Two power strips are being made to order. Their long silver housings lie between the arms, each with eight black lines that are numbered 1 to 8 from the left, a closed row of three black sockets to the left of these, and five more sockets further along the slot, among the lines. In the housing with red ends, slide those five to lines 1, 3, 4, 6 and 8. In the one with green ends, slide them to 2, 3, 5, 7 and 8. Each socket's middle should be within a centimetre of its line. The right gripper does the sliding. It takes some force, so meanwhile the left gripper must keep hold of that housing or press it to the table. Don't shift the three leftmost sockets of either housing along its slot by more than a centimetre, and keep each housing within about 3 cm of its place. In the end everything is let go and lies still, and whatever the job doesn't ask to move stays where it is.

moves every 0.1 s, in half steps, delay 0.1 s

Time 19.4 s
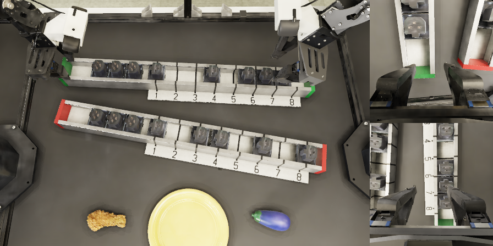C572 R544634328461592503507500600051 L432648336518598497493498400045

R481476534503498505500 L500496523
R483476531503498505500 L502492520
R485480525 L500492521
R487480521 L500492516
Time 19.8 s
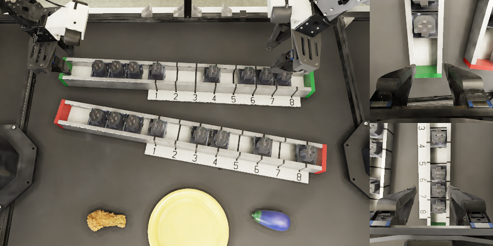C572 R542633332461592502505500600051 L431648340517598497494498400045

R487478521 L499492514
R488478523 L499494514
R490478522 L501494513502498499500
R491478517505500504500 L502492511
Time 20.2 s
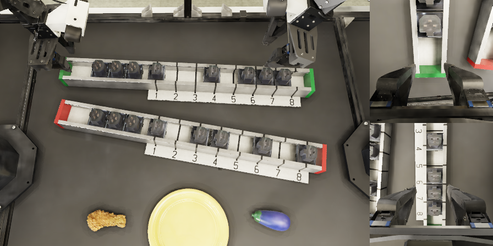C572 R540633335461592501505500600051 L431648342517598498495499400045

R493480511 L500490507
R494480506 L500492504
R494482506 L500492504
R495482508 L500490504
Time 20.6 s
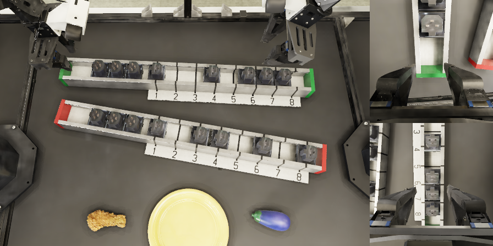C572 R540632336461592502505500600051 L431648342517598498495498400045

R495482508 L500490504
R495482508 L500492504
R496482505 L500492504
R495482508 L500490504
R492480507 L502492503
R495482508 L501490506
R495480508 L500492504
R495480508503500505500 L500492504
R494482506 L500492504
R497484502 L500492504
R497488502 L500492504
R497486502 L501490506
R498486504 L502492503
R496486505 L500494504
R496486505 L500492504
R498488504 L500492504
R498486504 L499492503
R498488504 L500490504
R497486502 L500490504
R498486504 L504490502
R472496500 L502498503
R448504498 L502506496
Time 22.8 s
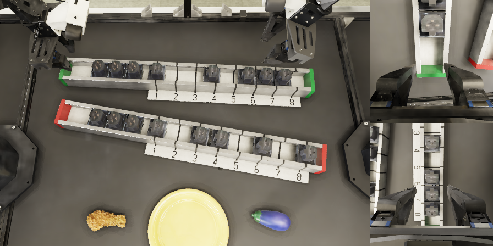C572 R539632337460592502505500600051 L431648342517598498495499400045

R423510499 L501508495
R415516497 L502508492
R427510501 L503508494
R428510500 L502508492
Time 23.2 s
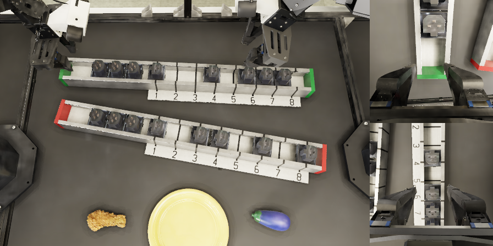C572 R528636337460592502505500600051 L431650343518598499495500400045

R425510502 L503508489
R429508502 L503508489
R427510499 L504506491
R420510503 L504510491
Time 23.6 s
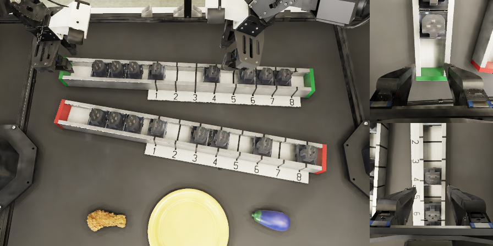C572 R517641337461592502505500600051 L431651342518598499496500400045

R427504499503498505500 L504508491
R426506497 L504508491
R421506500 L505508492
R427502499 L504506495
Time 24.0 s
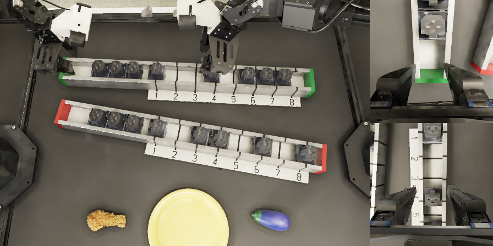C572 R505645338461592502505500600051 L432653342518598499496500400045

R426500500 L503508494
R420504498 L503508494
R427500499 L503506494
R436498498 L499508491
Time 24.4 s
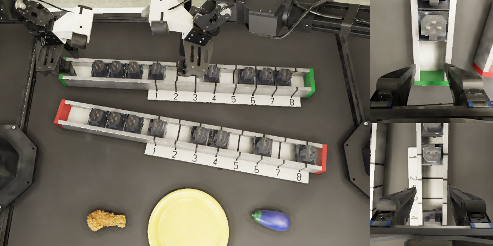C572 R493650338461592502505500600051 L432655342518598499497500400045

R443494498503500505500 L497510490
R450494497 L496510489
R457488498503498505500 L495508491
R461484497503498505500 L496506489
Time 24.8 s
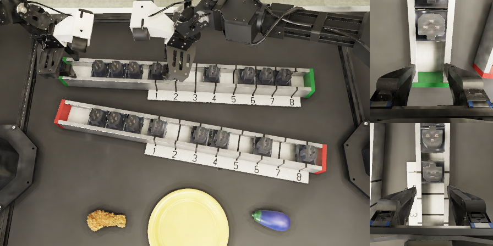C572 R485654339461592502505500600051 L431657342518598499496500400045

R470482497503498505500 L495506491
R475480496501500506492 L493506492
R475476496503500505492 L492508491
R472476496501500506495 L491510489
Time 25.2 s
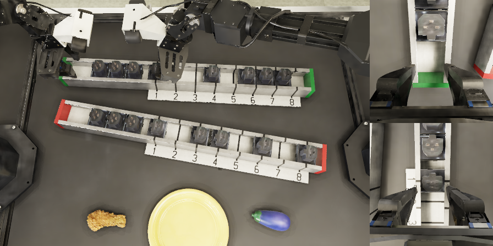C572 R482656339462592502505500600047 L431657342519598500496500400044

R474478495501498506500 L488512488
R474478495503498505500 L488512488
R477472493504500507500 L488512488
R484470493504500507500 L487514487
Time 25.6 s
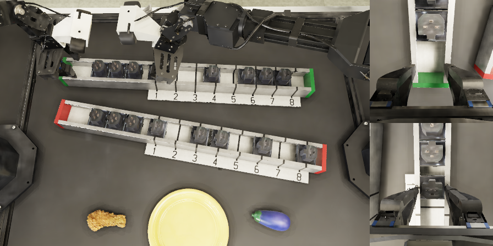C572 R479658339462592502505500600044 L431657342520598501496501400044

R487466494502498508500 L490512487
R488468495501498506500 L488514488
R490470494501498506500 L488514488
R491468496503498505500 L488512488
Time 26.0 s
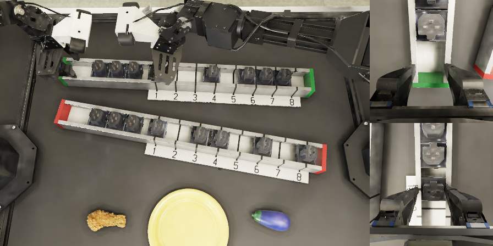C572 R478658339462592502505500600044 L431657342520598501496501400044

R491468496504498507500 L487514487
R492470498504500507500 L488512488
R492470498503500505500 L488512488
R492470498503498505500 L488512488
R490466494501498506500 L490512487
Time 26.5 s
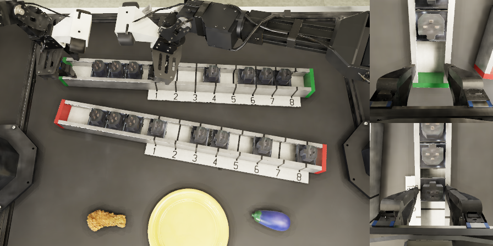C572 R478658339461592502505500600044 L431657342520598501496502400044

R491470496501500506500 L490512487
R491468493501498506500 L488512488
R491470496501500506500 L488512488
R492468498501500506500 L487512487
R491470496504498507500 L487514487
R491470496503498505500 L490512487
R492468498503500505500 L490514487
R492470498503498505500 L489510490
R491470496501498506500 L487512487
R490468494502498508500 L490512487
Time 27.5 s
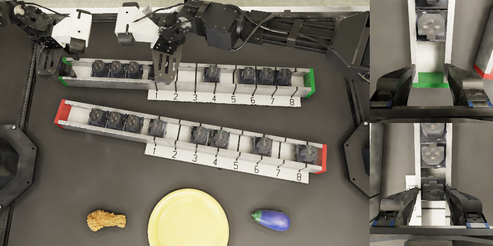C572 R479658339462592502505500600044 L431657342520598501496502400044

R489468497504498507500 L490512487
R491468496503498505500 L488512488
R492468498503498505500 L488512488
R491470496503498505500 L488512488
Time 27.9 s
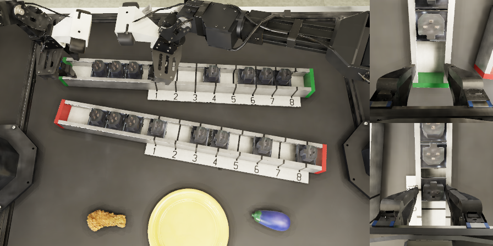C572 R478658339462592502505500600044 L431657342520598501496502400044

R490468499504498507500 L488512488
R493470500504500507500 L488512488
R500464507504500507477 L488512488
R507458512503498505477 L488512488
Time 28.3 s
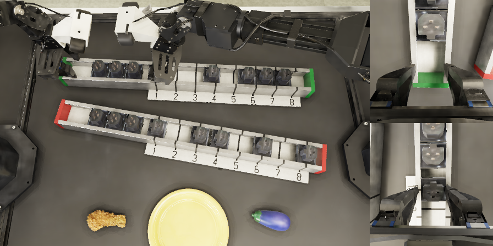C572 R478658339461592502505500600039 L431657342520598501496502400044

R538462513503498505487 L488512488
R564464514501500506490 L487514487
R560466511501500506490 L488512488
R560468511503502505490 L490512487
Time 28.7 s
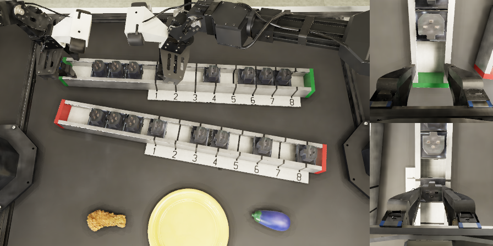C572 R484658339461592501503500600031 L431657342520598501496502400044

R567472512503502505490 L489512490
R548470507503502505521 L488512488
R525472504503502505521 L488512488
R536472502503502505515 L488512488
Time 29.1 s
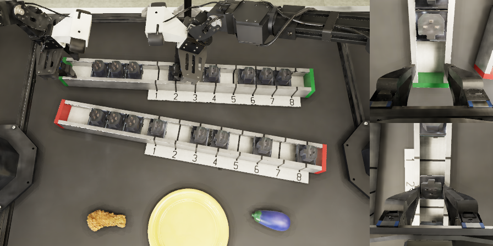C572 R493658339461592501504500600043 L431657342520598501496502400044

R560470504503502505500 L488512488
R549468504504500507500 L489512485
R557472506503502505500 L489510490
R569476499503502505500 L488512488
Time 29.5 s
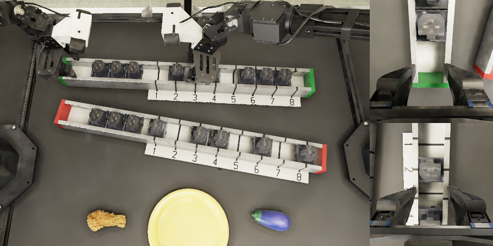C572 R501658339461592501504500600051 L431657342520598501496502400044

R551474500501502506500 L488512488
R548476499503502505492 L488512488
R552480497503500505492 L488512488
R531478498503500505472 L488512491
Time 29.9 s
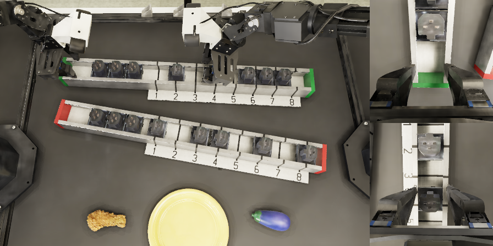C572 R510658338461592502504500600047 L431657342520598501496502400044

R505478504501502506476 L488512488
R465480495503500505487 L488512488
R438482493502500503490 L488512488
R423478494503500505490 L487514487
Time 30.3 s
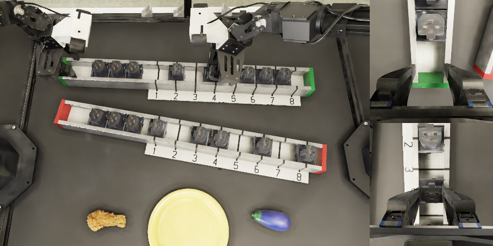C572 R511658338461592502505500600031 L431657342520598501496502400044

R423476494503498505490 L489512485
R451476499503498505521 L488512488
R474476504503498505521 L488512488
R517478502503498505515 L488512488
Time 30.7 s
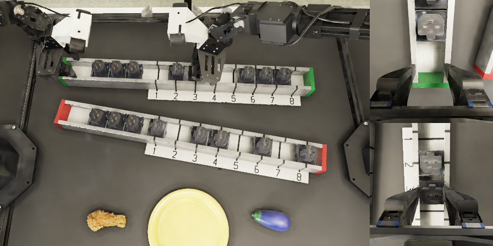C572 R502658339461592502505500600043 L431657342520598501496502400044

R551480500 L488512488
R566476501501500506500 L488512488
R576476504503502505500 L489514485
R580478502503502505500 L489512490
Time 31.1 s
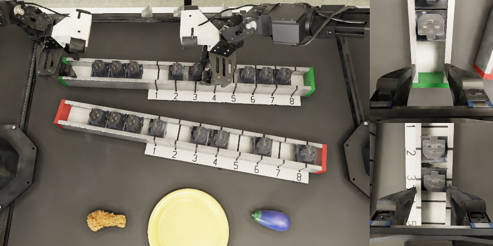C572 R510659338461592501503500600051 L431657342520598501496502400044

R567480500503502505500 L488512488
R569482499 L488514488
R576488495 L489512485
R570486496 L489514485
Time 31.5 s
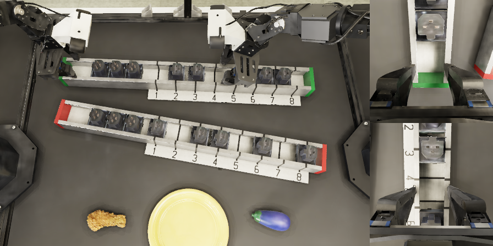C572 R522658337460592502504500600051 L431657342520598501496502400044

R568486497502502503492 L488512488
R572488497502502503492 L488512488
R543488498502500503472 L489514485
R512490500502502503476 L487514487
